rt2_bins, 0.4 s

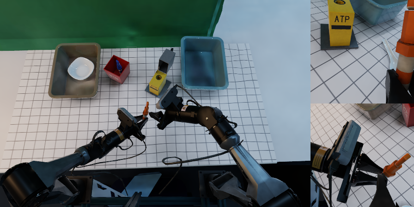R 272 -47 227, 30 71 -64, 79 -56 -26, 41. L 269 3 115, 58 -70 -42, -70 -69 18, 15. Camera 73 -32 878, 33 -2 -94, -3 -100 1

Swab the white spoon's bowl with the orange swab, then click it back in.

0 128 128 128 128 128 128 148 128 126 136 129 102 117 255
